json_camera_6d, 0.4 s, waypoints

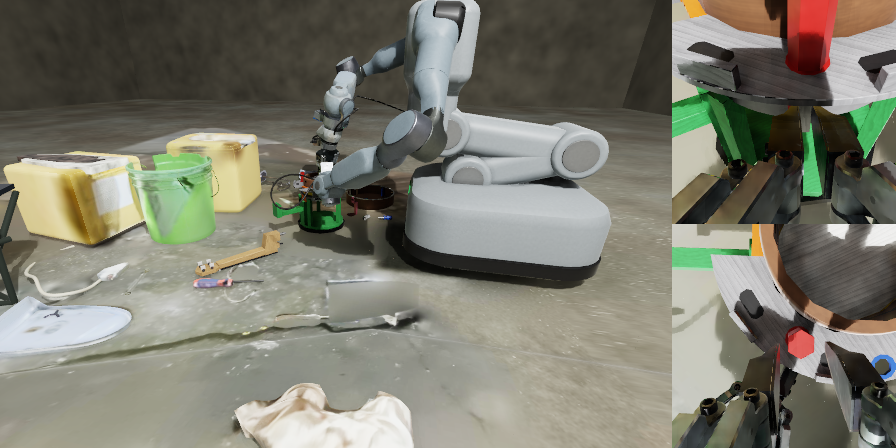R -49 -180 1331, -18 80 57, 76 -25 60, 29. L -52 -103 1359, -12 6 99, 99 -6 12, 7. Camera 603, 0 -92 -40
{"right": {"position": [-0.049, -0.180, 1.331], "rotation": [-0.626, -0.538, 0.565, 0.759, -0.254, 0.599], "gripper": 0.029}, "left": {"position": [-0.052, -0.103, 1.359], "rotation": [-0.068, -0.996, 0.050, 0.991, -0.062, 0.121], "gripper": 0.007}}

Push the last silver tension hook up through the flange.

{"right": {"position": [-0.049, -0.187, 1.332], "rotation": [-0.923, -0.355, 0.150, 0.285, -0.368, 0.885], "gripper": 0.029}, "left": {"position": [-0.052, -0.103, 1.359], "rotation": [-0.068, -0.996, 0.050, 0.991, -0.062, 0.120], "gripper": 0.000}}
